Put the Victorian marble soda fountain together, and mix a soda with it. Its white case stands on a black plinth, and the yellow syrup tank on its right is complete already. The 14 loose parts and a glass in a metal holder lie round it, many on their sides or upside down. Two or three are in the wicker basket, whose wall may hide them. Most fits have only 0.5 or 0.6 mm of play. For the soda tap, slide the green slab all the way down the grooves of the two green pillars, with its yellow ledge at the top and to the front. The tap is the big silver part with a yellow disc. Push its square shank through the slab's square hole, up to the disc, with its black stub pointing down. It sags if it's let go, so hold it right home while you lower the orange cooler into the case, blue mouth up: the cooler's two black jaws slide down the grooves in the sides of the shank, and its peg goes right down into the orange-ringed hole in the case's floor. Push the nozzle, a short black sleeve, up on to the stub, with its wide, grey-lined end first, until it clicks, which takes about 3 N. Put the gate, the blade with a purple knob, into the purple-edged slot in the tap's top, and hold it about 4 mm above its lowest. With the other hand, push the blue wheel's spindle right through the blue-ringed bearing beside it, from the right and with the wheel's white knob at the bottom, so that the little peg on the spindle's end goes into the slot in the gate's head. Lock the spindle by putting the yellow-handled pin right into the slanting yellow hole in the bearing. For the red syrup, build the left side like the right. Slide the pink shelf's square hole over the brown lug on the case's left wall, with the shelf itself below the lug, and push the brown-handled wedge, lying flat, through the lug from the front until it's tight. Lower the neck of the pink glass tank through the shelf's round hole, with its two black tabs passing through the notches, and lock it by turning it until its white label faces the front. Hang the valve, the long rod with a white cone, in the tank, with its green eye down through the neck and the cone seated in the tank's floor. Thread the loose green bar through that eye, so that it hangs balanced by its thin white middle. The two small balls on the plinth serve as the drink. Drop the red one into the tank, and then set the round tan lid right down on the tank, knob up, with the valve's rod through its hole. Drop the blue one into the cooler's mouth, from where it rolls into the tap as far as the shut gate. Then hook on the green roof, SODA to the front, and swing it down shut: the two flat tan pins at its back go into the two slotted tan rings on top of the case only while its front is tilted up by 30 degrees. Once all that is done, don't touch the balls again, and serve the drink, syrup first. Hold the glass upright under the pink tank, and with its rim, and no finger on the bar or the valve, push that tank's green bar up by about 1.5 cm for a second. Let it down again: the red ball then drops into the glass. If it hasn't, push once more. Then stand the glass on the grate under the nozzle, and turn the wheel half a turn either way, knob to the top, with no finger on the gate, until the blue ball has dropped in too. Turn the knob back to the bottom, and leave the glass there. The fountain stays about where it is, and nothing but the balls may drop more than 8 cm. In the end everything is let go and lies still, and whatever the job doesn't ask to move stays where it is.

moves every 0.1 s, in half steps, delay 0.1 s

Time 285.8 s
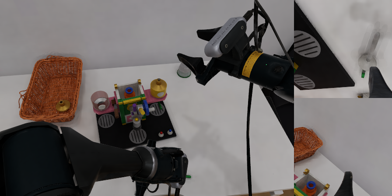C553 R523583351434524571561463570068 L491660305475591532476526407023

hold
L504502500
L508504499502500498500
L518510498506498499500
L530512497508498497500
L534518498508498497500
L532520501509498495500
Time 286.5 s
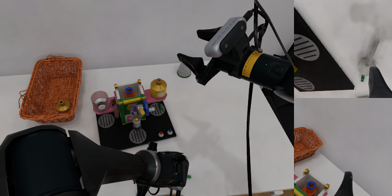C553 R523583351434524571561463570068 L493663304475591534475528407023

L519526510506498497500
L509528515504498496500
L507526515
L504522517
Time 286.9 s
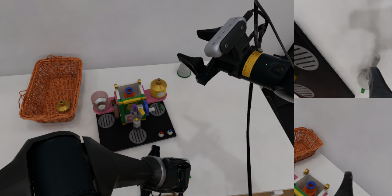C553 R523583351434524571561463570068 L494668305475590536475530408023

L504516517
L505514515
L507512515
L507512513
